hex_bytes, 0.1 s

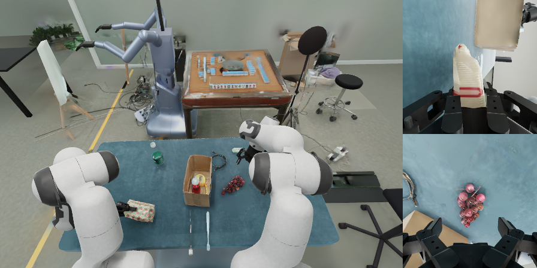R 216 967 651, -36 89 -29, 68 4 -73, 85. L -374 997 425, 93 35 4, 35 -93 3, 25. Camera 1086, -2 72 69, 100 3 0

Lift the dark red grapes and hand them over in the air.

80280483F7FA8018060027FF7E580D800800800B5D
